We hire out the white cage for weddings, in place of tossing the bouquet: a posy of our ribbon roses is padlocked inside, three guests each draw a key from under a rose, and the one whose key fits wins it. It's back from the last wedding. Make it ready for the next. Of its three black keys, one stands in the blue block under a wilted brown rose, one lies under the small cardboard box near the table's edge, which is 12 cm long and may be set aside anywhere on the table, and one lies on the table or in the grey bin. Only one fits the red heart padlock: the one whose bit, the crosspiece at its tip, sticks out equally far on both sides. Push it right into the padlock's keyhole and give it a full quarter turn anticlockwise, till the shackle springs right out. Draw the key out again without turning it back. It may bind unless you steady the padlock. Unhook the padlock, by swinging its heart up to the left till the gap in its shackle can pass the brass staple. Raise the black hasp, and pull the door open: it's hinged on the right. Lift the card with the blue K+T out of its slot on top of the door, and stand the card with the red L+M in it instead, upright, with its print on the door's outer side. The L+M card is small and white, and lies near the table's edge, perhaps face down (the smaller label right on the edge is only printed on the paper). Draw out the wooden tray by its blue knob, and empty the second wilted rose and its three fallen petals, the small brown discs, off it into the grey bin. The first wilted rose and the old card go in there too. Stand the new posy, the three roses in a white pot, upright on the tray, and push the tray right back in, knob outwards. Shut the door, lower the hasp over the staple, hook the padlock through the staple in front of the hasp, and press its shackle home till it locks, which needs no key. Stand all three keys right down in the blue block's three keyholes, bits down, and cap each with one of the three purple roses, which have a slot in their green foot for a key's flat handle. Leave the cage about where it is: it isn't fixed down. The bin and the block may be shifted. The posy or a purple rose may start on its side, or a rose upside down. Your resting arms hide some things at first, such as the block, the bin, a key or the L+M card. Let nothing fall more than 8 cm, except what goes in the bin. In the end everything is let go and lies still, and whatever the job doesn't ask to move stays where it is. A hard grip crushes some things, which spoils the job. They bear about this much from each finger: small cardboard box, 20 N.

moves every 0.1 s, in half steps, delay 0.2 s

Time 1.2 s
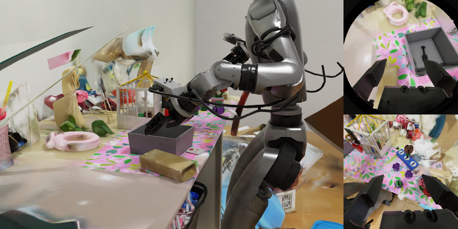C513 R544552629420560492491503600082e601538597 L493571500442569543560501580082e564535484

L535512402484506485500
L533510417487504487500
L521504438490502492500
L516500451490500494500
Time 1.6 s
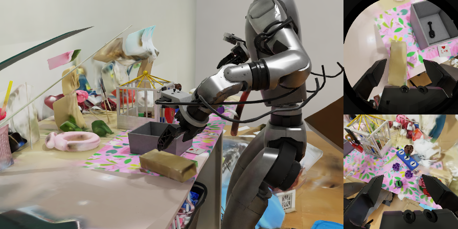C513 R544552629420560492491503600082e601538597 L501575486453578542565499576082e565529479

L507496466493498497500
L503494475494498499500
L500492480496496501500
L498492480496496501500
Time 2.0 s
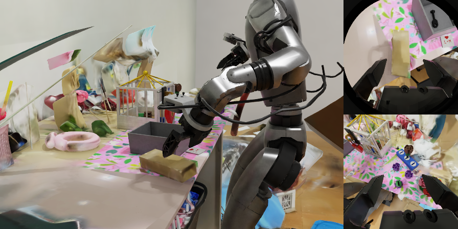C513 R544552629420560492491503600082e601538597 L504577480458581541568497574082e564527478

L498492480496496501500
L498492480494496501500
L498492482494496501500
L496492482496496501500
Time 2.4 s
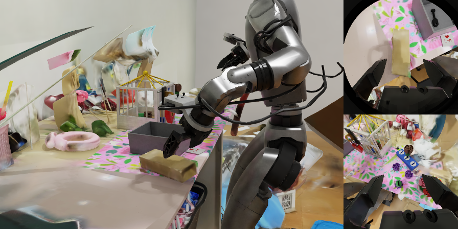C513 R544552629420560492491503600082e601538597 L505577479459581541568497574082e564527478

L498492482496496501500
L498492482496496501500
L498492482496496501500
L496492482497496503500
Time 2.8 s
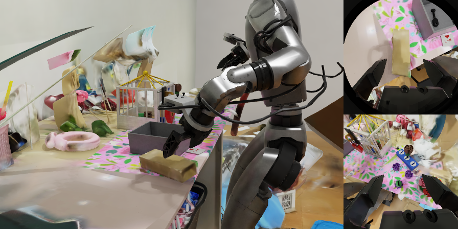C513 R544552629420560492491503600082e601538597 L505577479459582541568497574082e564527478

L498492482497496503500
L491500486496496501500
L485508489496494501500
L476524495496494501500
L471534498496494501500
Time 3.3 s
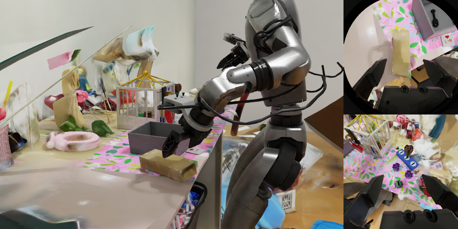C513 R544552629420560492491503600082e601538597 L504577480458581541568498573082e563528478

L477534499496494499495
L487532495495494497495
L492522492496496499490
L493516489496496499490
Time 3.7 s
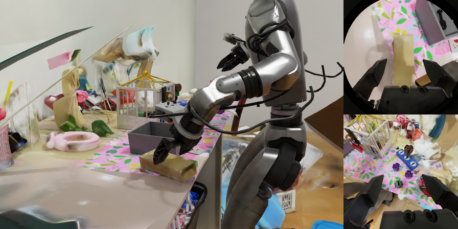C513 R544552629420560492491503600082e601538597 L499582483458581541567498574079e559531480

L497508486496496501491
L498502484496494501500
L498498484
L496494484
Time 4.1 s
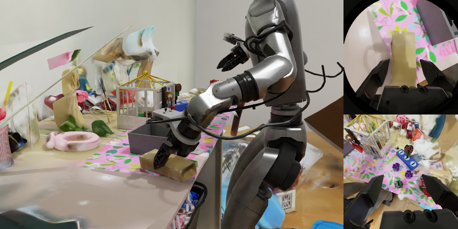C513 R544552629420560492491503600082e601538597 L498586483458582540568498574067e557532481

L498494484
L498494484
L498494484
L498494484
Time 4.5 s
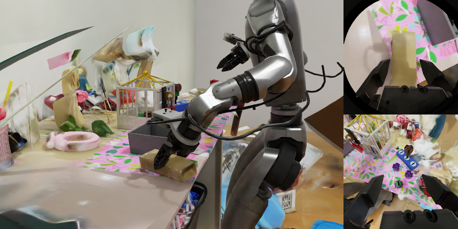C513 R544552629420560492491503600082e601538597 L498586483458582540567498574067e557532481

L496494484
L498494484
L498494484
L498494484
L498496484
L498496482
L498496482
L498496484498498500495
L497494486498498500495
L495494487498498500490
L495492489498498500490
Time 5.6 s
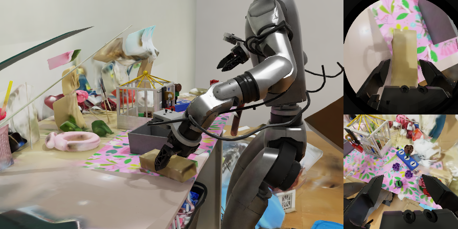C513 R544552629420560492491503600082e601538596 L498586483458582540567498575064e557532481

L497494488498498500490
L497494488496498501490
L497494488497498503490
L497494488498498502490
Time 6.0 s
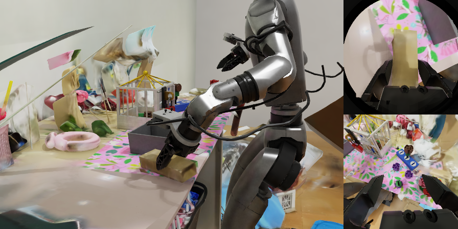C513 R544552629420560492491503600082e601538596 L498586483458582540567498574050e557532481

L497494488498498500490
L497496488498496500490
L497494488498496500490
L497494488498498500495
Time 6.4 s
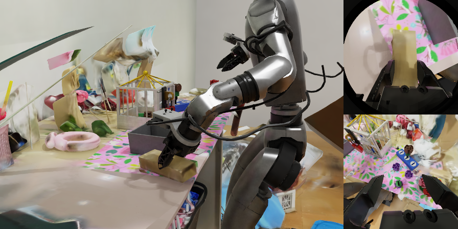C513 R544552629420560492491503600082e601538596 L498586483458582540567498574040e557532481

L497494488498498500495
L497494488496498501495
L497494488497498503505
L495494489
